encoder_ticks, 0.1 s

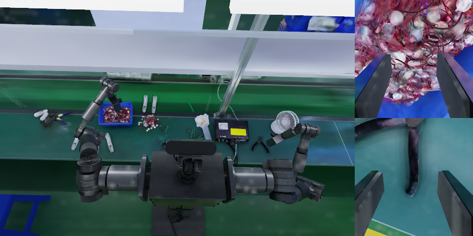R joints 107 -44 -70 -99 48 121 -32, 335 -599 101, 13 6 -99, 43 -90 0, 36. L joints -132 -66 125 -86 -42 108 23, 561 467 129, 1 0 -100, -82 -58 -1, 30. Camera -174 49 1324, 49 -1 -87, 1 -100 2
3267,1542,1256,922,2595,3422,1679,36,546,1303,3472,1073,1571,3282,2313,30

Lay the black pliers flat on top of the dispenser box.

3268,1543,1254,926,2594,3422,1679,36,550,1303,3472,1073,1570,3281,2315,30
